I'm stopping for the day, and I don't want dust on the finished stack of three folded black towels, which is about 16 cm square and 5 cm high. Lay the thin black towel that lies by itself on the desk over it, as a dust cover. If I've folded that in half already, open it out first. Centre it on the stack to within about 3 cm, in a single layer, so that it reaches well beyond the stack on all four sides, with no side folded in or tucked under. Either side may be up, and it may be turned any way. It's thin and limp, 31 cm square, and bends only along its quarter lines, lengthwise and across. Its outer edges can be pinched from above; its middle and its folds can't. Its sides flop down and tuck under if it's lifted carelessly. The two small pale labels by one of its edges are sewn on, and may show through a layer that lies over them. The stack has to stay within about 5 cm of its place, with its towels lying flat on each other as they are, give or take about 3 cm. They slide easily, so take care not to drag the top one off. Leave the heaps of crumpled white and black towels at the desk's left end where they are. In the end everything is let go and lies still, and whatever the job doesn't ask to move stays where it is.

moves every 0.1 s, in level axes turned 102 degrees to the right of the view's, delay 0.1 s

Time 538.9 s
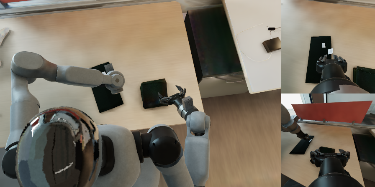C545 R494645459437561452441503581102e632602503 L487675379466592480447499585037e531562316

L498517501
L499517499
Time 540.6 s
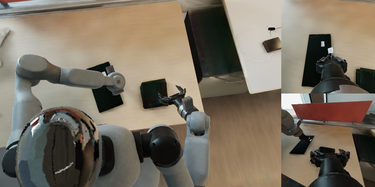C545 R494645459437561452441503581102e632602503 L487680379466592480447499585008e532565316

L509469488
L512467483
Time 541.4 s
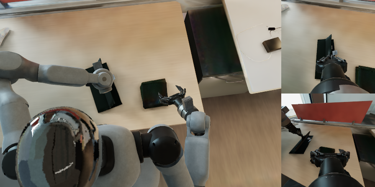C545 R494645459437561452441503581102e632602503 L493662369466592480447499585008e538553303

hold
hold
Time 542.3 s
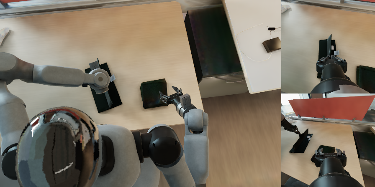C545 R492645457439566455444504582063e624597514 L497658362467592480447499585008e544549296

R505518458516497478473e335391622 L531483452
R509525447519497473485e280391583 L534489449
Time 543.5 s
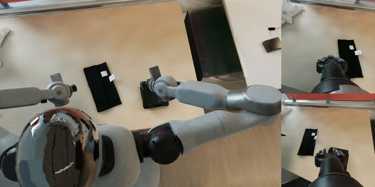C545 R489651427467587464443511581037e532544533 L517659327466592480448499585000e581545271

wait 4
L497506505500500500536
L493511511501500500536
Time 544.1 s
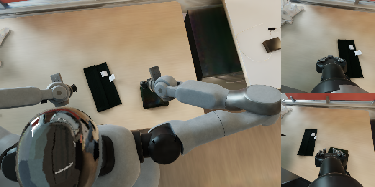C545 R489651427467587464443511581037e532544533 L517660328466592480448499585006e579546272

L486520520501500500530
L480526525500499500510
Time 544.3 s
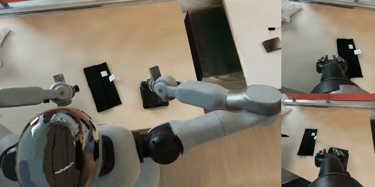C545 R489651427467587464443511581037e532544533 L515664332466592481448498586035e573548274

L479528528
L478527527e454512529
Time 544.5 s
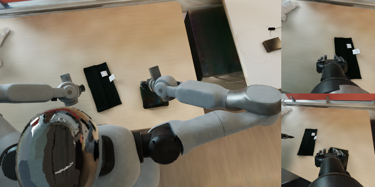C545 R489651427467587464443511581037e532544533 L511670338466592481448499586036e564551279

L483520521e465505525
L487514512
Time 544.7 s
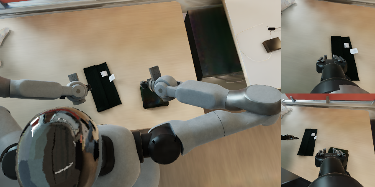C545 R489651427467587464443511581037e532544533 L508674343466592481448498586036e557553284

L494508504
L498503501
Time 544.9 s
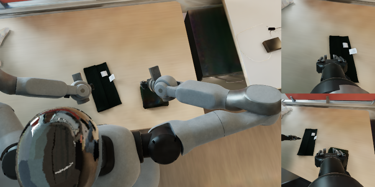C545 R489651427467587464443511581037e532544533 L507676344466592481448499586036e554554286

hold
hold
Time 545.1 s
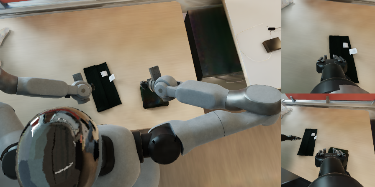C545 R489651427467587464443511581037e532544533 L506676344466592481448499585036e553554286

hold
L498507501
L498515501
L498518500
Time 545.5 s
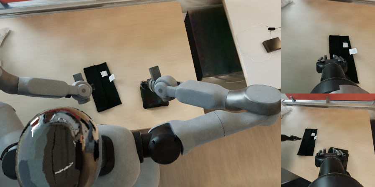C545 R489651427467587464443511581037e532544533 L506679345466592481448498585036e553556287

L500518498e491501508
L499514498e491497508
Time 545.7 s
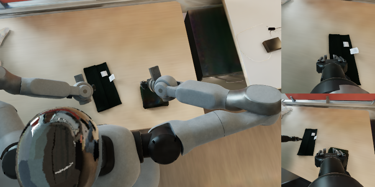C545 R489651427467587464443511581037e532544533 L506682345466592481448498585036e551557288

L499509497
L499504497500500500464
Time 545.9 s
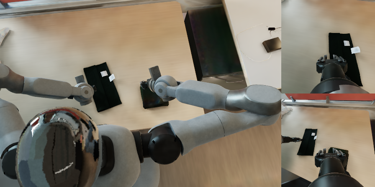C545 R489651427467587464443511581037e532544533 L505684345465592481448498585036e550557290

L501503498500500499464
L503503496499499499476
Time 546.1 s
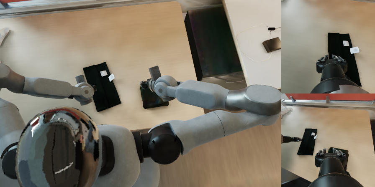C545 R489651427467587464443511581037e532544533 L505684345465592481448498585009e550557290

L502503498500499499493
L502502498500500499493
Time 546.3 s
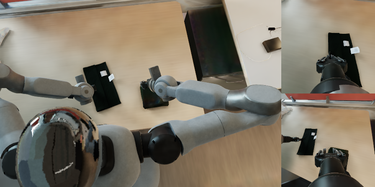C545 R489651427467587464443511581037e532544533 L505684345465592481448498585009e550557290

L502502498500500499493
L502501498
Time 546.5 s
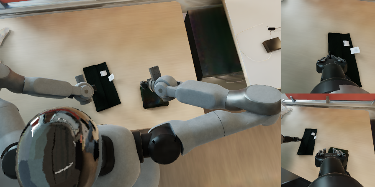C545 R489651427467587464443511581037e532544533 L505684345466592482448498585009e550557289

L502501498
L502501498
L502501499
L502501499
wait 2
L500492501
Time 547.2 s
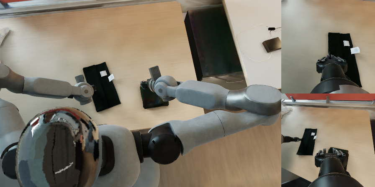C545 R489651427467587464443511581037e532544533 L505684345466592481448498585009e550557289

L499483503
L497471504
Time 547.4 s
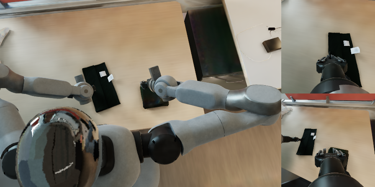C545 R489651427467587464443511581037e532544533 L507683344468593480447500585009e551555289

L494462506
L497458500
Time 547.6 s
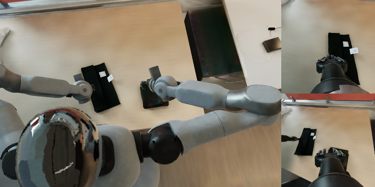C545 R489651427467587464443511581037e532544533 L507676343468593480447500585009e552551287

L501457494
L509462483
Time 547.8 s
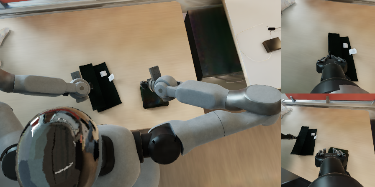C545 R489651427467587464443511581037e532544533 L508669341468593480447500585009e557546284

L514468476
R500503491502501499500 L520482468e553497470
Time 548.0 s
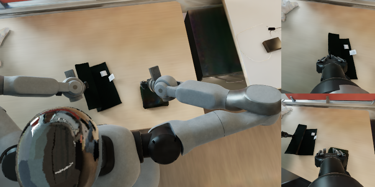C545 R489651427467587464443511581037e530543532 L511663335468593480447499585009e565543279

R500507481504501498500 L521492466e557504472
R499513464506499496500 L521507468
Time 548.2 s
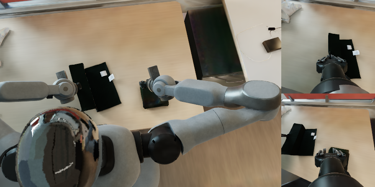C545 R489652424468589467445511583037e522540525 L516662327468593480447499585009e576543273

R498518454508499494500 L517516472
R496520444510499494500 L514523475
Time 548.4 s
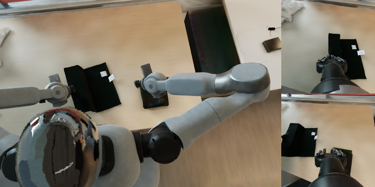C545 R489656416472592472446509583037e509537511 L521665321467592481447499585009e584544270

R496522439510500494500 L511527479
R495524436509500494500 L506526484
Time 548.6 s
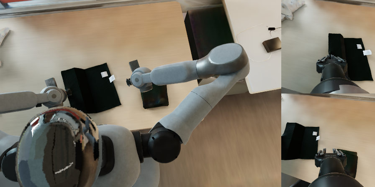C545 R489660404477595480446505584037e498537493 L524671316467593481448499585009e588546269

R494526437508500494500 L504526487
R494527443506500496500 L500522491
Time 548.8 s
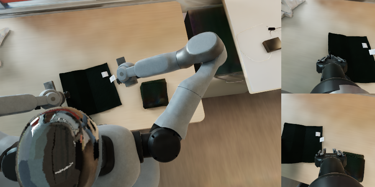C545 R489666392482597486447503585037e491540476 L526677314467593481448499585009e589548268

R494527449504500498500e489535446 L498520493
R497522465e495532466 L495515496
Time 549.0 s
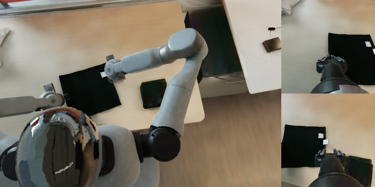C545 R488671382484598489446501584037e488546465 L527682312468593481447499585009e588550268

R498516475501501498500 L495513497
R498507489 L495506499e489498503
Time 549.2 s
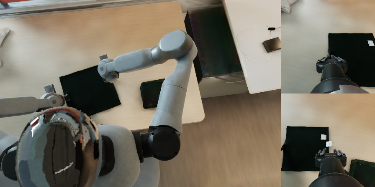C545 R488675377485598490447501585037e488550460 L527685311468593481447499585009e587551269

R498501495 L494500500e491496503
L494498501
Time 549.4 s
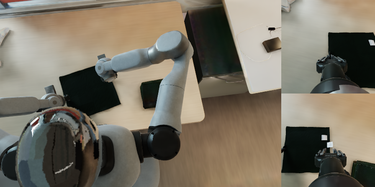C545 R487675376485598490447501585037e488551458 L527686311467593481447499585009e585551269

L494498501
L495497501
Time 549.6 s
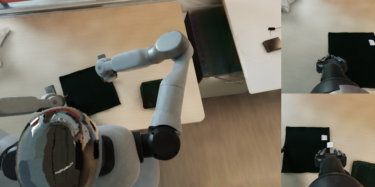C545 R487675376485598490447501585037e488551458 L527685311467593481447499585009e585550269

L495497501
L495498501
L496498501
L497498501
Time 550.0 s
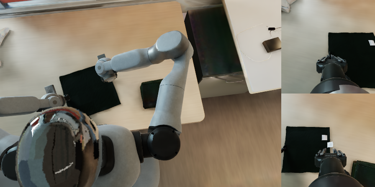C545 R487675376485598490447501585037e488551458 L527685311467592481447499585009e585550269

L497499501
L498499501
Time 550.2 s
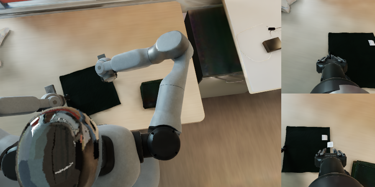C545 R487675376485598490447501585037e488551458 L526685311467592481448498585009e585550269

hold
hold
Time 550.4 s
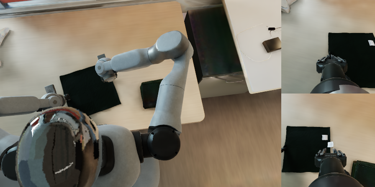C545 R487675376485598490447501585037e488551458 L526685312466592481448498585009e585550269

hold
R500507500
R501514501
R502518502500501500500
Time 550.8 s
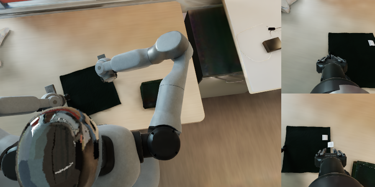C545 R488677376485598490447501585037e488553457 L526685312466592481448498585009e585550269

R502518503
R501516502
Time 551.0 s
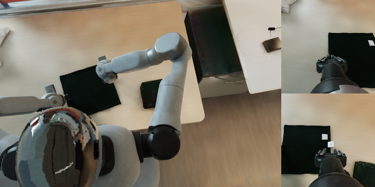C545 R488681376485598490447501585037e488555457 L526685312466592481448498585009e585550269

R500514502
R499511501
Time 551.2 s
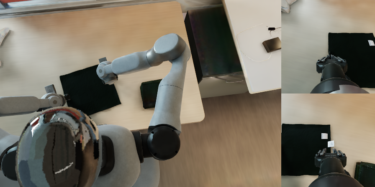C545 R488683376485598490447501585037e488557456 L526685312466592481448498585009e585550269

R499509500
R500505500500501500463
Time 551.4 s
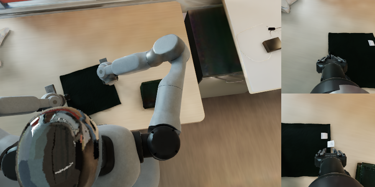C545 R488685376485598490448501585037e488558456 L526685312466592481448498585009e585550269

R500502501500501500463
R499502503500500500474
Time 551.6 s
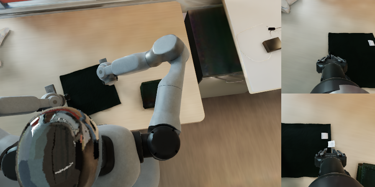C545 R487685377484598491448500586009e488558456 L526685311467592481447499585009e585550269

R503501499499499499492
R504501499500500500492
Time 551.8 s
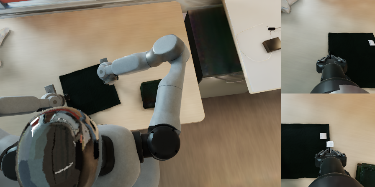C545 R487685377484598490448500586009e488558456 L526685311467592481447499585009e585550269

R504501499500500500492
R504501499
